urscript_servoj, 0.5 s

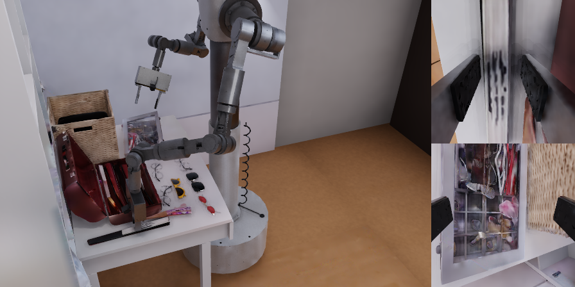R joints 101 -73 -107 -110 31 84 -66, 352 -202 206, 40 35 -85, 91 -5 41, 94. L joints -111 -66 141 -70 -31 66 -40, 505 459 35, 6 0 -100, 8 -100 0, 36. Torso joints 428. Base. Camera 554 1778 1303, -23 -79 -56, -96 27 0
servoj([1.7608, -1.2720, -1.8728, -1.9234, 0.5380, 1.4599, -1.1554]) # right
rq_move(0) # right
servoj([-1.9286, -1.1547, 2.4602, -1.2151, -0.5381, 1.1436, -0.6986]) # left
rq_move(158) # left
set_torso([0.428])
set_base([0.000, 0.000, 0.0000])

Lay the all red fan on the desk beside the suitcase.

servoj([-1.9126, -1.1466, 2.4401, -1.4810, -0.4770, 1.3337, -1.0311]) # left
rq_move(173) # left
set_base([0.000, 0.000, -0.0001])
